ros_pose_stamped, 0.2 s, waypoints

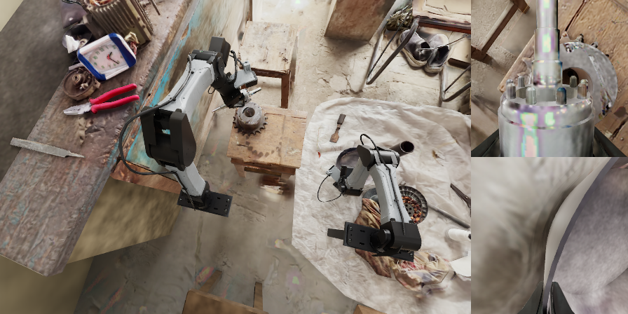R 301 -334 -393, 41 -28 -87, 72 -48 50, 6. L 385 245 148, 20 -32 -93, -81 -58 2, 54. Camera -24 87 797, 27 17 -95, 22 -97 -11
right_pose: {position: {x: 0.3014, y: -0.3339, z: -0.3933}, orientation: {x: 0.852, y: 0.455, z: 0.122, w: 0.228}}
right_gripper: {position: 0.0057}
left_pose: {position: {x: 0.3847, y: 0.2454, z: 0.1481}, orientation: {x: 0.874, y: -0.448, z: 0.164, w: 0.096}}
left_gripper: {position: 0.0538}

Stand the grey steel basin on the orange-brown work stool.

right_pose: {position: {x: 0.2998, y: -0.3355, z: -0.3807}, orientation: {x: 0.848, y: 0.462, z: 0.116, w: 0.232}}
right_gripper: {position: 0.0000}
left_pose: {position: {x: 0.3847, y: 0.2454, z: 0.1480}, orientation: {x: 0.873, y: -0.448, z: 0.164, w: 0.096}}
left_gripper: {position: 0.0132}
